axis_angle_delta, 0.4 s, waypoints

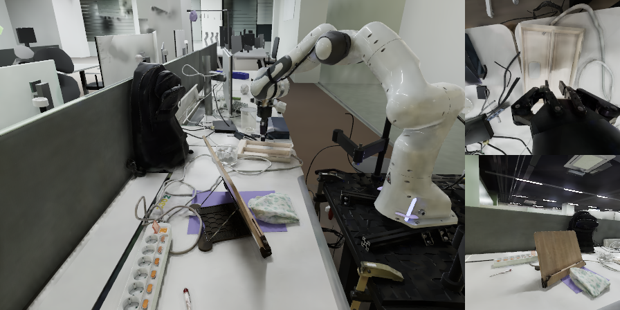R 394 -613 91, -1 2 -100, 17 98 2, 34. Camera 488 801 604, 4 -92 -40, -100 -5 0

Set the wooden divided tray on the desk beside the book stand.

position: 0.4 -0.4 -6.7; rotation: -0.81 -0.42 -0.40 1.6; gripper: 3.4
